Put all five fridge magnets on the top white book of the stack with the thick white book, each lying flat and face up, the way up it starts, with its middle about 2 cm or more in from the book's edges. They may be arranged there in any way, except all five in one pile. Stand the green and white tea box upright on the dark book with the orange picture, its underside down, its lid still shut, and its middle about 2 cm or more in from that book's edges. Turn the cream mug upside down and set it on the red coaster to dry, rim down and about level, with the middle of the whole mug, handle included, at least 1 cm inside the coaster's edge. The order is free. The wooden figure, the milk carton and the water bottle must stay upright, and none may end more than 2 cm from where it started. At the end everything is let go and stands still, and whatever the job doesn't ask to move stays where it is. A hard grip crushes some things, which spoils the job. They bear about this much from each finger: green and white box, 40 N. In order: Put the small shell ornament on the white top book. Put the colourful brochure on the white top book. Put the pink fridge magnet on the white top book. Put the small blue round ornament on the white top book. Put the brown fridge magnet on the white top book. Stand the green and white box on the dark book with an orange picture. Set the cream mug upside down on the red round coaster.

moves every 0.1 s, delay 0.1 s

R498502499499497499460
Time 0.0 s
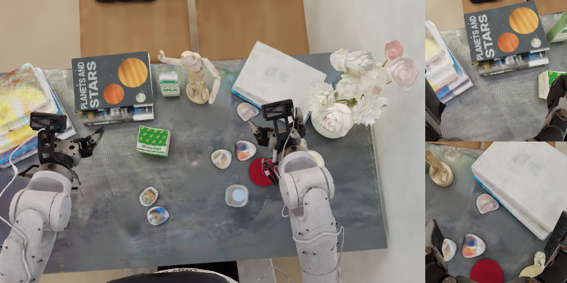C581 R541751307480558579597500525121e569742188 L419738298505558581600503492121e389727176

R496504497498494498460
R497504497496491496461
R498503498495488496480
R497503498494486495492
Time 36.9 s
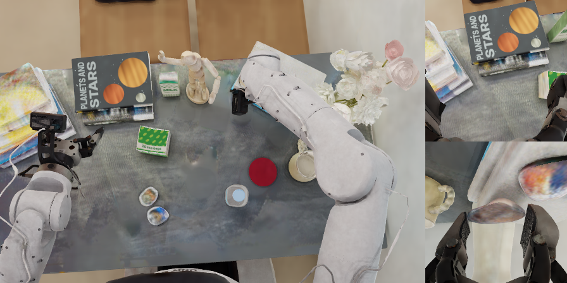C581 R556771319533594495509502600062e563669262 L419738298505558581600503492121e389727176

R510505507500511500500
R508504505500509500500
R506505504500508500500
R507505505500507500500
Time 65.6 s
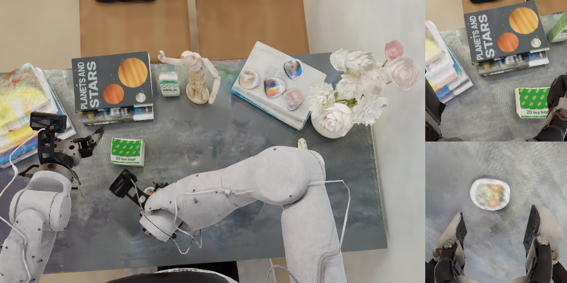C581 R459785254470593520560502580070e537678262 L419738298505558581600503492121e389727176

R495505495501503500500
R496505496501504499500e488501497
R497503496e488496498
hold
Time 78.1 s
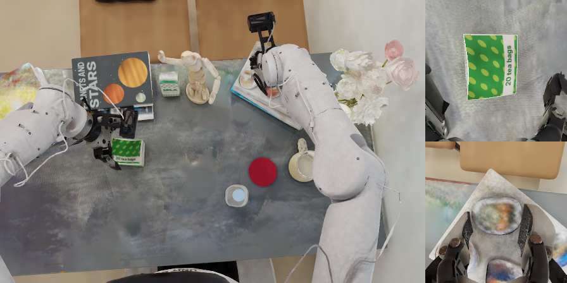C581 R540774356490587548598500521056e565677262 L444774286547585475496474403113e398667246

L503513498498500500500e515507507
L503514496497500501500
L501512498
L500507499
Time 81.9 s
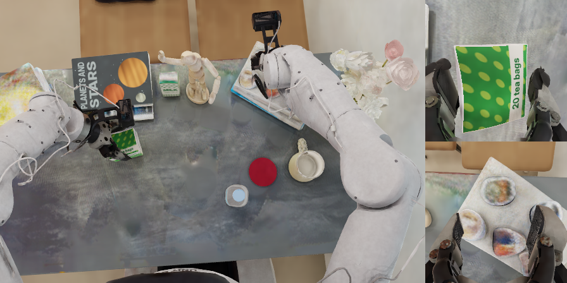C581 R540757348495587549599499511097e575662259 L444772291554584489529469409080e404659248

R494477489500504501522e514490493 L496492508500493500500
R494479486500505501510 L496493509500493500500
R493477478499508501500 L496492513500490500500
R490471475500510501500 L494490516501488500500
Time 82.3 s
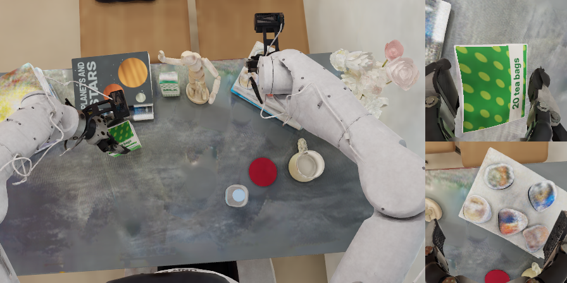C581 R539748341500587549600500502119e580657255 L442769296555584496541469414080e403656247

R493480485501506501500 L496493510500492500500e489497495
R493484481500506501500 L496494510500492500500e488500495
R496483473500510500500 L498492516500489498500
R492480468501510500500 L496491518500488499500
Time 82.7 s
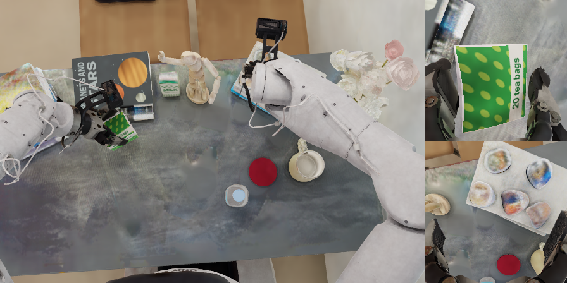C581 R537741333507587549599499488119e583653252 L441767301555584503552469421080e401655246

R493487479500506501500 L496493513501493500500
R496493477500507501500e495477494 L496494514501493500500
R500494470501511500500e486462492 L494495517500490500500
R503492463502511497500 L493494521501488500500e490503496
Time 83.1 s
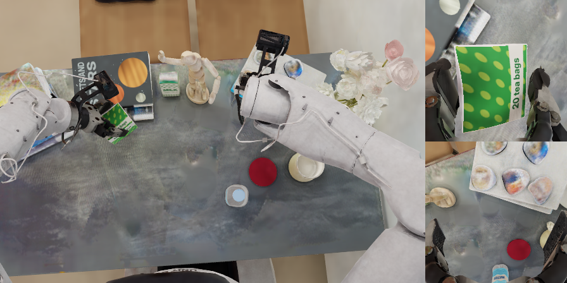C581 R536737322512587548597501474119e585648250 L439764307554584511562469428080e400654246

R503494477502506497500 L495495514501492500500e490504496
R504501477501505498500e496487495 L498496514500492498500
R507506471501509499500e498489495 L497498518500490499500
R509508464501510499500 L494498522501488500500
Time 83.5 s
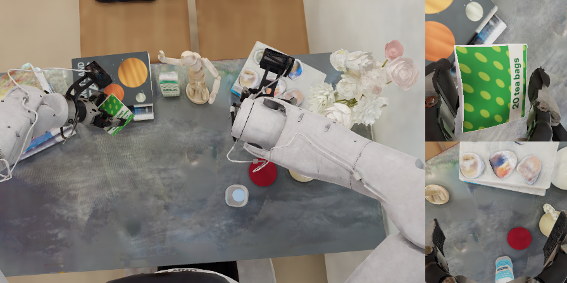C581 R537736313519585548594500465119e582640247 L437763312552584517570469436080e398655245

R505505477501505499500 L498498514500493500500
R507509478501504499500e490485496 L498499513500493499500
R512512474502507499500e485481496 L497501517500490499500
R517515467501508497500 L495502520500488500500
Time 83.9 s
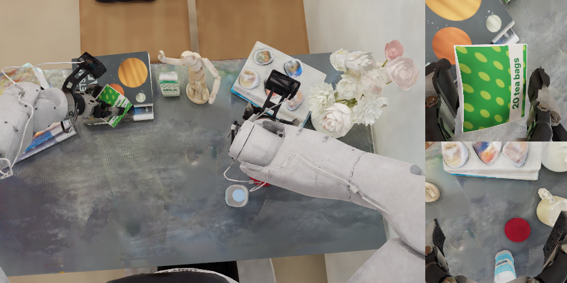C581 R541741300525584548589500454119e581636246 L434763319549584525580469448080e398657245

R511509480501505499500 L498501514500493500500e497508500
R511512481501504499500 L498502513501493499500e497509500
R515515478502506499500e493496501 L497504516501490499500
R518521469500506499500e494499503 L495506517500489500500
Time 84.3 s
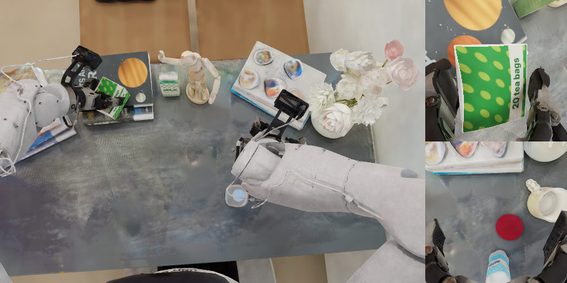C581 R545744294529582548585500448119e579634246 L433765324545584530585470457080e398659246

R513513480500504499500 L499504511500493499500
R514514481500504499500 L499504509500495499500
R518518479501505499500 L498505510500493500500
R522524471500505499500 L498506511500492500500
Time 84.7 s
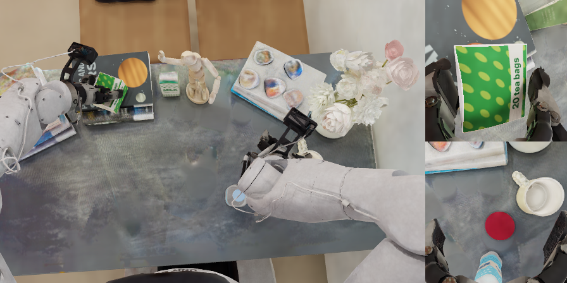C581 R552751284534581548582500442119e578635247 L431767329541584536590470468080e399662247

R514516480499503500500 L501504507500496499500
R515516482499503500500 L500504505501497499500
R517517484501503500500 L500504504
R519520479499503499500 L500505503500498500500
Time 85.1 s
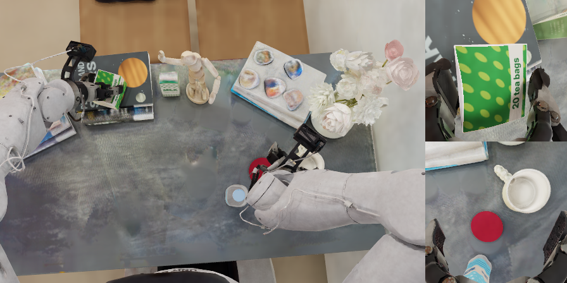C581 R559758278536580548579501439119e580640248 L431769331539584538591469473080e400665247

R515516483 L501504504500498500500
R508509490 L501501503
R507508493
R508509495
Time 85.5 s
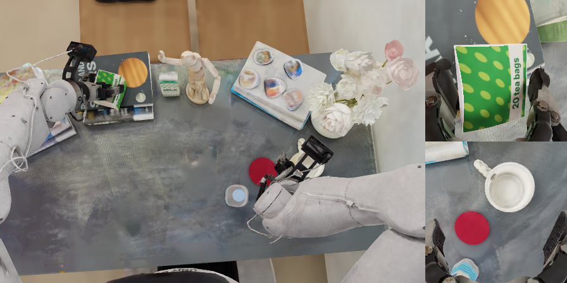C581 R562762274537580547578500438119e582643249 L431771332538584538592470475080e401666247

R509510493
R507508494
R506506496500501500500
R506506496
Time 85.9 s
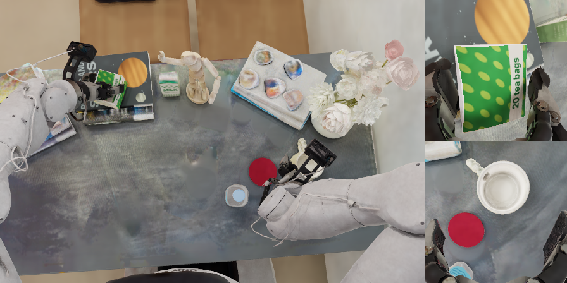C581 R565765272537580546578500438119e583645250 L431770332539584539592469475080e401666247

R506506496
R506506496
R505504498
R503503498
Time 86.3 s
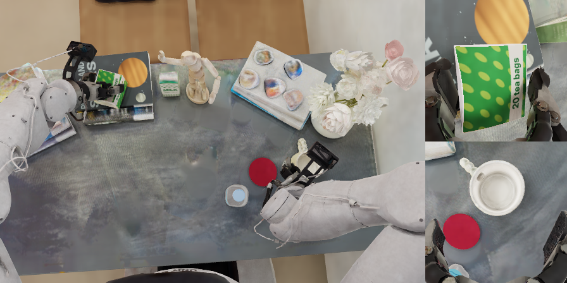C581 R567766271537580546578500437119e584646250 L431770332539584539592469475080e401666248

R501502499
hold
hold
hold
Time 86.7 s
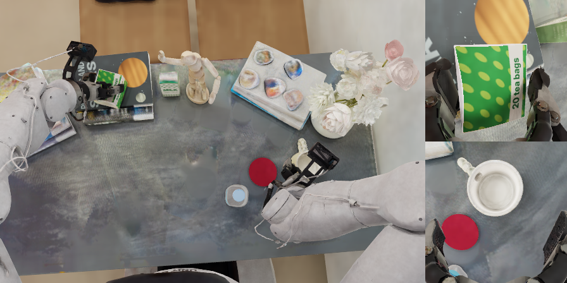C581 R567767271537580546578500437119e584647250 L431770332539584539592469475080e401666248

R505510506
R510520511
R508515507
R507514505
R506515508
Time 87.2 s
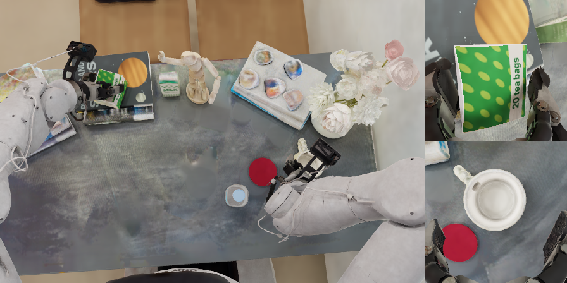C581 R570772274537580547578500437119e583650252 L431770332539584539592469475080e401666248

R508515508
R506512506
R504510504
R503509503
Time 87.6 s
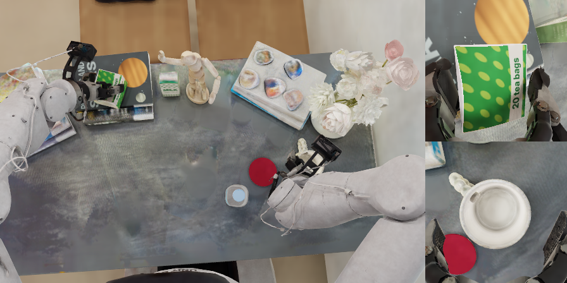C581 R572777277538580547578500437119e583654253 L431770332539584539592469475080e401666247

R503508503
R503507503
R503506503
R503506503
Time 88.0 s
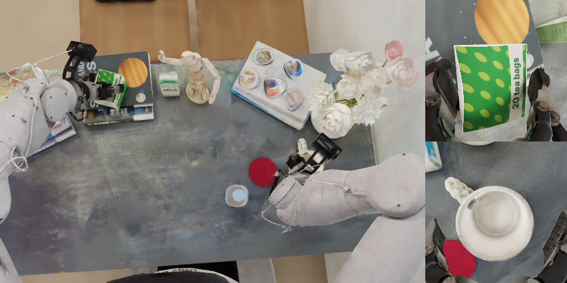C581 R574780279538580546578500437119e583656254 L431770332539584539592469475080e401666247

R501505502
R500502500
hold
R499500500500500500460
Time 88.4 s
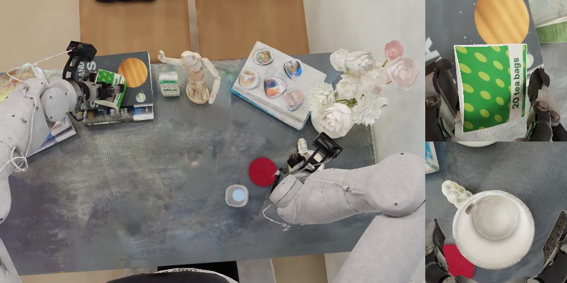C581 R574781279538580546578500437119e583657254 L431770332539584539592469475080e401666247

R499500500500500500460
R499500500500500500460
R500500499500500500460
R500501499500500500460
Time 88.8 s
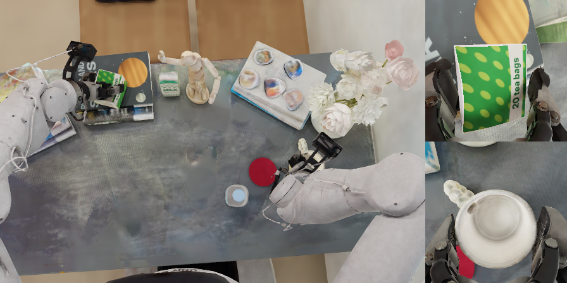C581 R574781279538580546578500437088e583657254 L431770332539584539592469475080e401666247

R500501500500500500460
hold
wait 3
R494493494 L500500500500500500525
R488486489 L500500500500500500525
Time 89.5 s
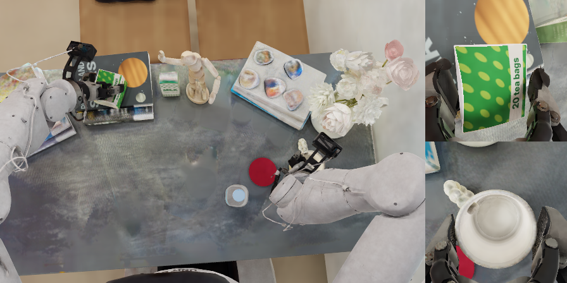C581 R574781279538580546578500437088e583657254 L431770332539584539592469475083e401666247

R479479491 L496494497500500500518
R474474496501499501490 L493488494
R477478498 L493488494
R469474504500498508490 L491480488502501497500
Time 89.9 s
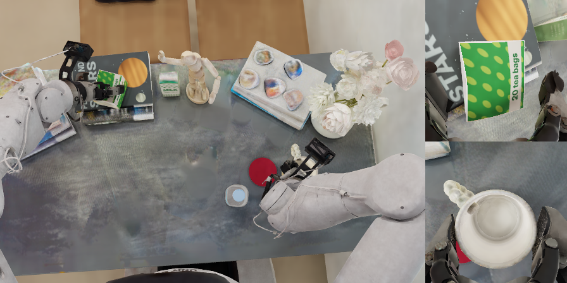C581 R566774274537581545577500437088e582652253 L429767331539583539592469475104e398663246

R458469508499496514490 L487471482504502493500
R457469514500496517490 L489469479505502490517
R464475514501496516490e523487479 L496473477506502489517
R475481512501497512490e520494483 L500481479505502490511e472494478
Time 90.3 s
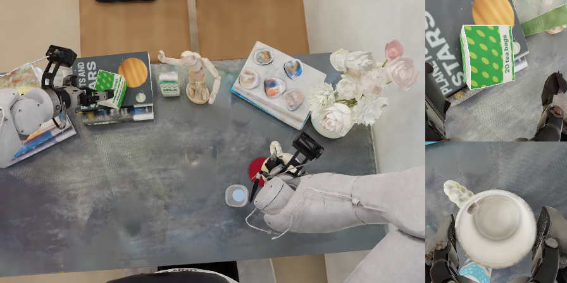C581 R551765276519587544579513440088e586644247 L426756325549576544587461470114e389656240

R474482512500498513490 L504482479506503489500e472500477
R470481513500497516490 L510480478508503486500
R478484513501498512490 L509487482505502490500
R479485513501498513490 L511489480505503490500
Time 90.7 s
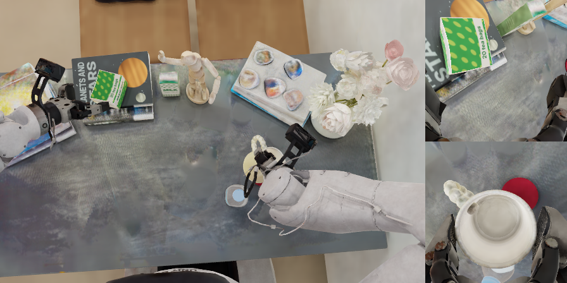C581 R540759279500590543578527443088e593643241 L427749317561562548579451463120e379655231

R471483513500497517490 L517485475508504486500
R481486511501498512490 L511492481504502490500
R482487512502498512490e514508490 L514495480503502491500
R476487511501497516490 L520490476507504487500
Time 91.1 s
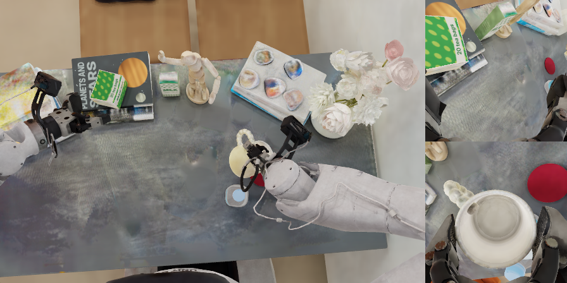C581 R530754282480589542573542446088e599644236 L432743310572546551569444454120e373657225

R482489510501499512490 L515495478504503490500e488514487
R484490508501499511490 L516497479504502491500e489516488
R478489508501497515490 L522492477507503488500
R482490508501498512490 L520497478504503490500
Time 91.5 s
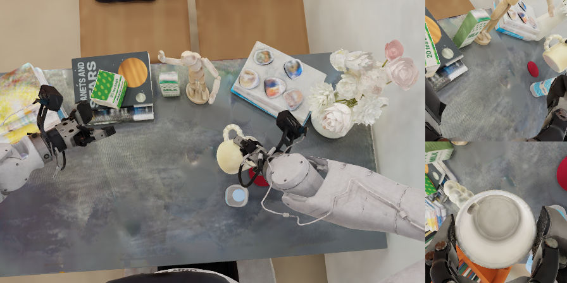C581 R521749285461582541565556449088e603648234 L440740301581529551557438445120e370662221

R485492507501499512490 L520499479504502490500
R480490506501498515490e510517495 L525495476507503488500
R484492506501498512490 L523499475504503490500
R485492505502498512490 L522500477504503490500e499521498
